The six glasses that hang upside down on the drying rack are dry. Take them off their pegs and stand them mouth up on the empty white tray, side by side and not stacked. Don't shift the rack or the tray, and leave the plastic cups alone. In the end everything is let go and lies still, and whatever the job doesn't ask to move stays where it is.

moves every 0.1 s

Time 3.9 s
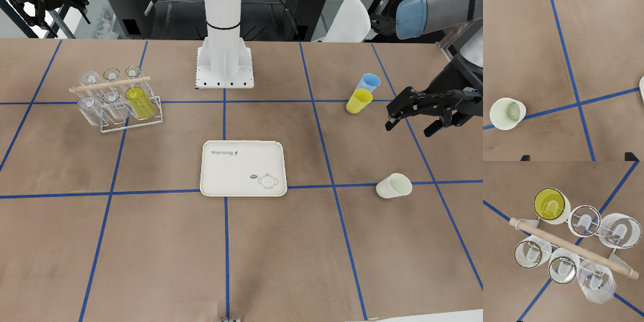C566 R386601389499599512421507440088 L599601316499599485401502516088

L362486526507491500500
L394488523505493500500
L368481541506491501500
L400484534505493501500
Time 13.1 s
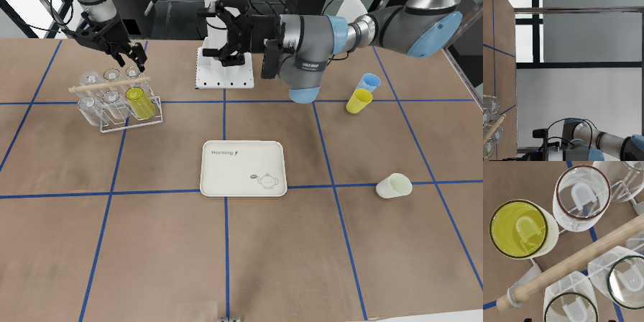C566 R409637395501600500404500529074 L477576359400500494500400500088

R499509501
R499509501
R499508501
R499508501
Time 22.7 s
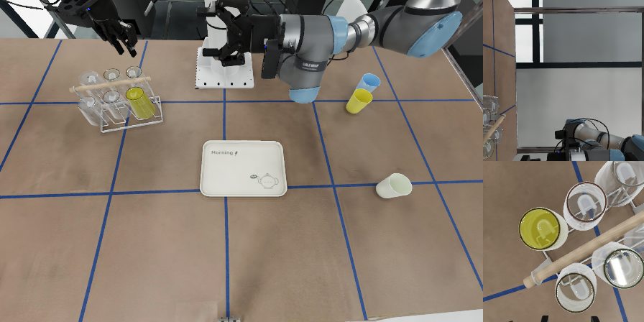C566 R412621396509600499404509528041 L477575359400500494500400500088

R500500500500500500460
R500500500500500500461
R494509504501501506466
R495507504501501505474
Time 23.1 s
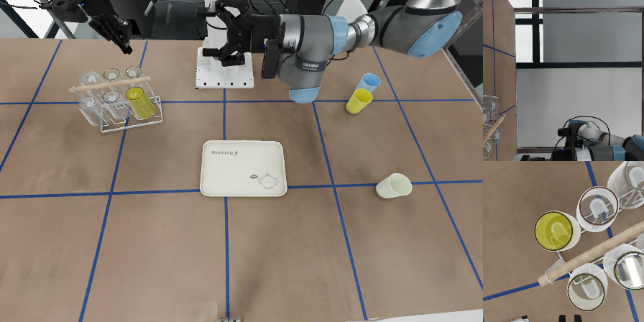C566 R413619395514599499405514527007 L477575359400500494500400500088

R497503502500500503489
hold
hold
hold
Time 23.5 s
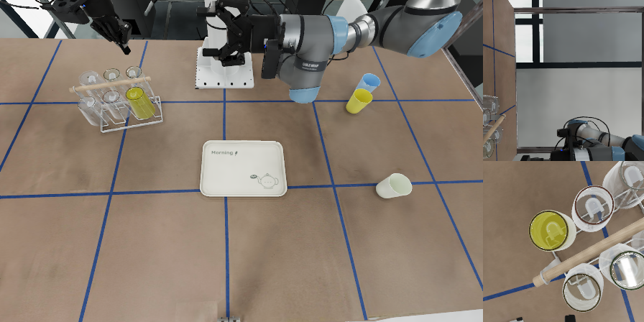C566 R412619395512599499404512527000 L477575359400500494500400500088

hold
hold
hold
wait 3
R498506501500501501540
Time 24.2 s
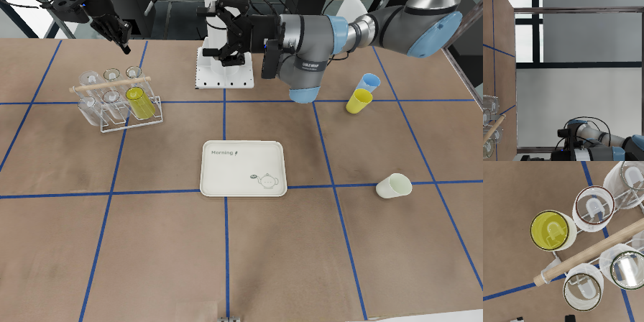C566 R412619395512599499404512527000 L477575359400500494500400500088

R497512501500501503540
R496516501500501504540
R494520501500502506540
R494522501501502506540
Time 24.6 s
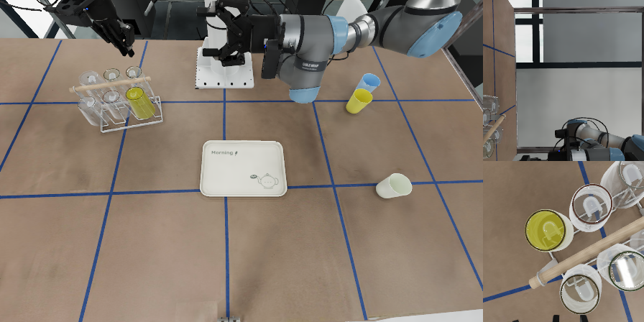C566 R412622395510600498404510527030 L477575359400500494500400500088

R494521501501501506540
R494522501501501506537
R493523501501501506534
R494522501501501506530
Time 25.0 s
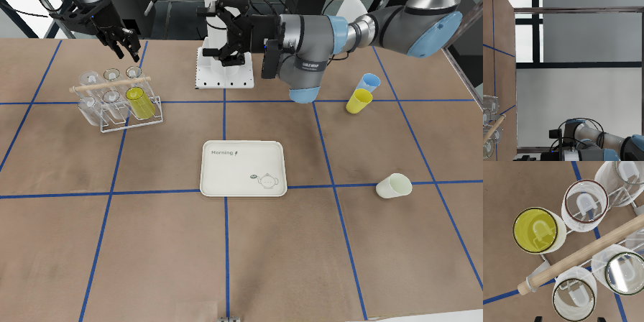C566 R410627395505600499404505528062 L477575359400500494500400500088

R493522501501501506518
R493522501501502507505
R493521501501502506500
R495521501501501505500
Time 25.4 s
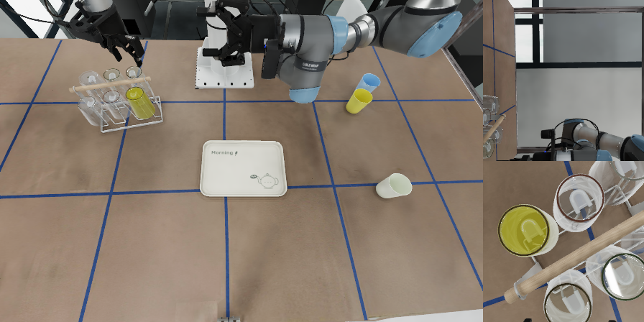C566 R409631396501600500404501529074 L477575359400500494500400500088

R496520500501501503500
R497519500
R498518500
R499516500
